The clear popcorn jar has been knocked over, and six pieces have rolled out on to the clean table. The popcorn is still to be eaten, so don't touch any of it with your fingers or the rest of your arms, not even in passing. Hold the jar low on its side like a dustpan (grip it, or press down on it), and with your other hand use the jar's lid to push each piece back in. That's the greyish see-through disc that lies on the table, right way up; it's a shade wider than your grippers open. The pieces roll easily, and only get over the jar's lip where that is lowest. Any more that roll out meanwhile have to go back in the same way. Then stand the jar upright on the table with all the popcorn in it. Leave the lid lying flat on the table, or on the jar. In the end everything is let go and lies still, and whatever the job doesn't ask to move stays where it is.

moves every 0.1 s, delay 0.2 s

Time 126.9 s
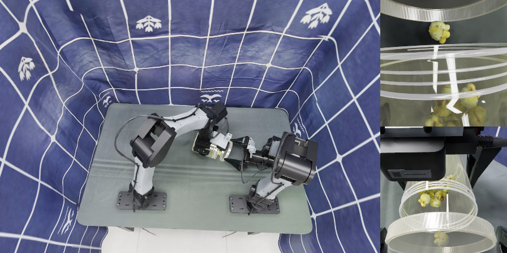C558 R543718356408520534534498594094 L523724363513599498465503407094

R492499502493498502490 L498502502
R493497501493498504490 L499501502
R496497502496499500490 L499496503499500494490
R499497504499500497490 L500491504498501487490
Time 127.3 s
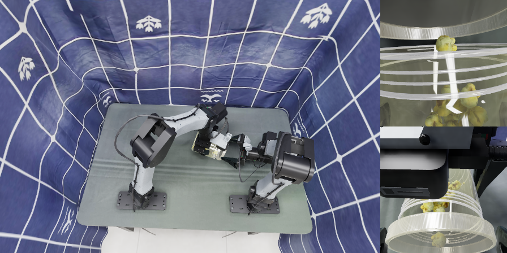C558 R539718357406520528529499596094 L523724363512599499465504407094

R500493508500501493490 L500491501496501484490
R501489510500501490490 L499489498494502482490
R500483510499502486490 L500486496494503481490
R500478510498502483490 L502483495494504480490
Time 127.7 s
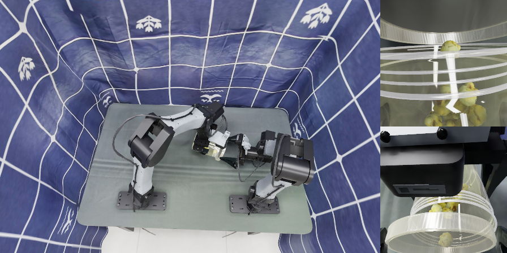C558 R538717357406523526527501596094 L523725365521598498466505406094

R500476510497503482490 L502481495494504479490
R500478511498503482490 L503480495494504478490
R499477511497504482490 L503480494494504476490
R498475510497504482490 L503479494495504476490
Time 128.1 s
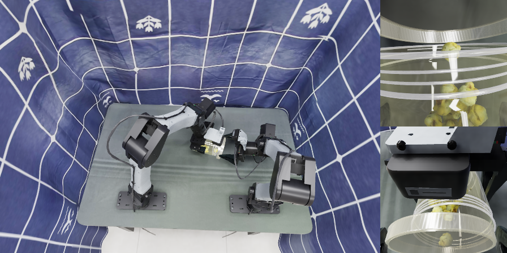C558 R537711357410537524526500596094 L523723365536593492467505406094

R497468512498505481490 L503475495498502474490
R496464514498505481490 L502471496502500472490
R497468516498505483490 L501468497506498472490
R499474517497506486490 L500467497507496473490
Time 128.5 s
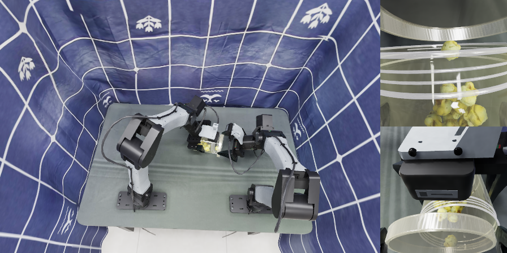C558 R534704357418554520525501597093 L523720366554583490469509405094

R506486509498505493490 L499470500509494476490
R512494503500504499490 L497474503509492479490
R520501498502503507490 L494479511511490483490
R525503497503502513490 L492482518512487485490
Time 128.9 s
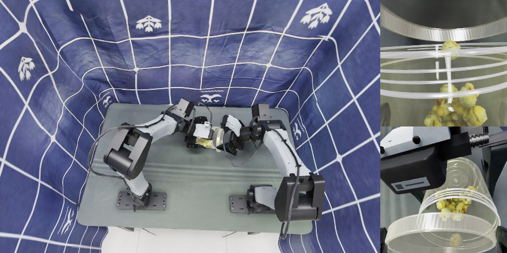C558 R533697359425564519527502596093 L523714369574567505479530407094

R523505493504500515490 L489493524510485489490
R518502494507498515490 L487502527508484491490
R511499496509497511490 L486503531509483492490
R506498498509497508490 L485505533509482493490
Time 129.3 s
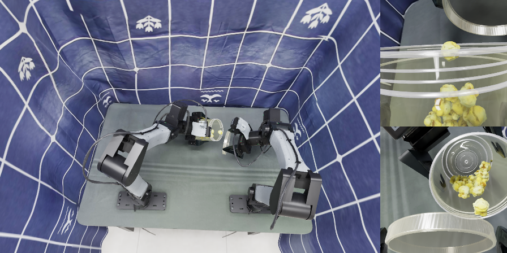C558 R541700358420556522531508595093 L523708376583550525496550413094

R504499499507498506490 L483506533508482493490
R505502499504500505490 L483504534508481492490
R505504499503500504490 L482504526505483492490
R505505498502501504490 L483505519502485492490
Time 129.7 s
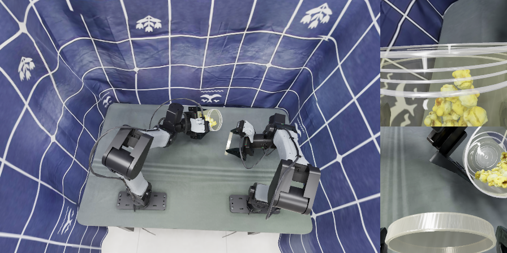C558 R543700357415548523528504596093 L522705387583533545516564425094

R505505498502501504490 L485505510497490492490
R505505498501501504490 L488505505494494492490
R505504499501501503490 L490503503492497492490
R505505500502501503490 L492501503492498492490
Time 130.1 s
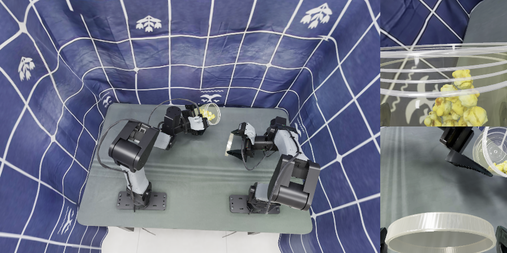C558 R544702357414544524528503596093 L521704393580522556530566431094

R505505501503501502490 L494500504490500493490
R505506502503501502490 L495499504489501493490
R505505502503501501490 L496499505487502493490
R505505502 L498496506487503493490
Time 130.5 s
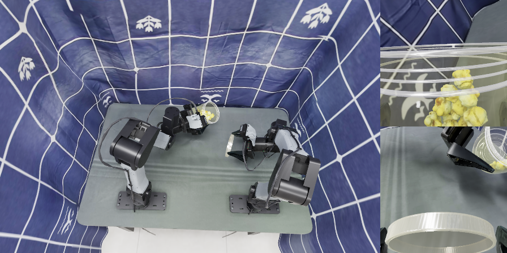C558 R544704357412542524527503596093 L520705393581521555535558426094

R504505502 L499494506487505493490
R504506501 L499493505486507493490
R504505501 L499495504485509492490
R503503501 L500495503484511492490
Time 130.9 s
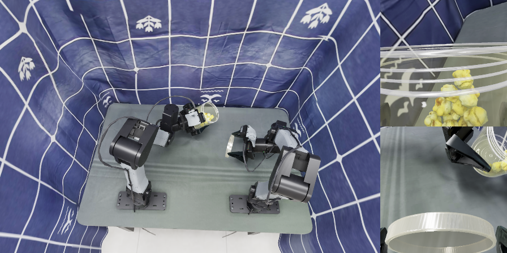C558 R545706357412541524527502596093 L519707393583526549535543417094

R503501501 L501497501482513492490
R503501501 L502496500482514491490
R503500501 L502495499487513492490
R502500501 L501495497490511493490
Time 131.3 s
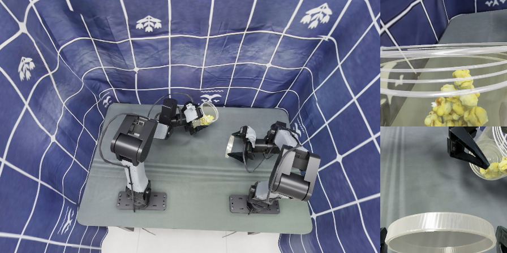C558 R545707357412541524527502596093 L520709393589530535529522407094

R502500500499502501490 L501496496493510494490
R501500500 L500497498494509494490
L499498499494508495490
L498496501496505496490
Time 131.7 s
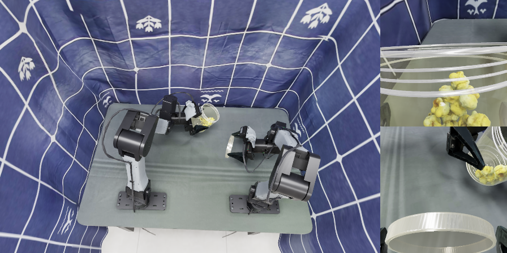C558 R545707357412541524527501596093 L521711391593529521519508402094

L497493502499503497490
L497492504
L496492505
L496492506
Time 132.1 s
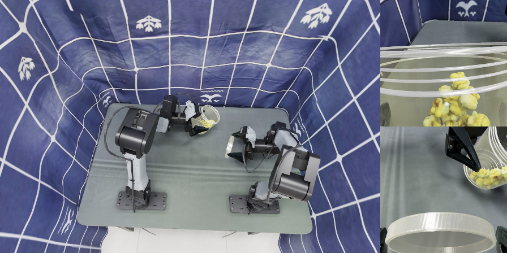C558 R545707357412541524527502596093 L522712390595528515515503401094

L496492506
L496492506
L496493506
L496493506
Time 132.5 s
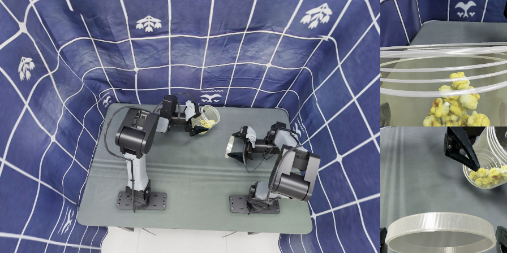C558 R545707357412541524528503596093 L522712390595528514514502401094

L497494505
L497495504
L497495504
L497495504
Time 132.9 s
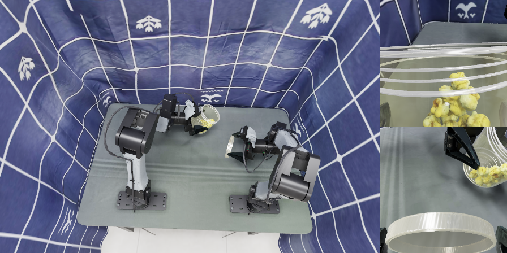C558 R545707357412541525528503596093 L521711390595527514514503401094

L497495504
L497495504
L498496503
L499498501
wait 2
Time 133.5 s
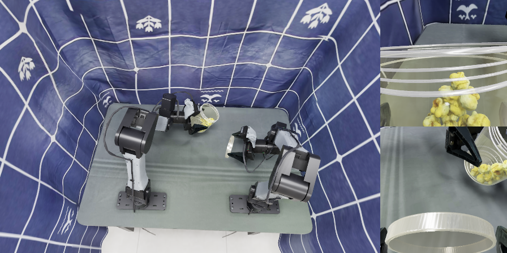C558 R545707357412541525528503596093 L521710391595526515515503401094

R505498505498497493490 L500499500500501498490
R510496511496495485490 L501499499500501497490
R515496517496494478490 L502500499500501496490
R518501518496493474490 L501503498499501496490
R518507514493493473490 L501506496497500496490
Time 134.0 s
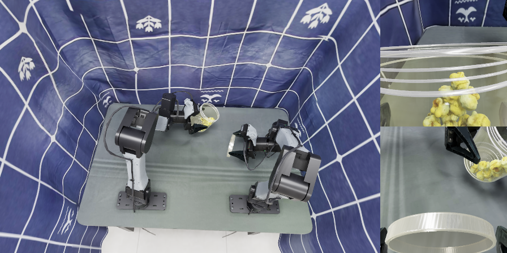C558 R547705359415546523527502596093 L521709392596524514514504401094

R521510514492494472490 L500509495496500497490
R523511516492494472490 L499511493494500497490
R524511517492495471490 L499514491494500498490
R526512517493495471490 L499515491494500498490
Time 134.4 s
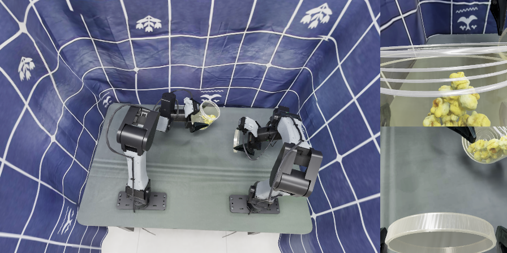C558 R552705363427566516522500598093 L522707393597518515513507401094

R527512517494496471490 L499515491494500498490
R529512518494497471490 L499515491494500498490
R529512519495497470490 L498515491493500498490
R530513524496498470490 L498515491493500498490
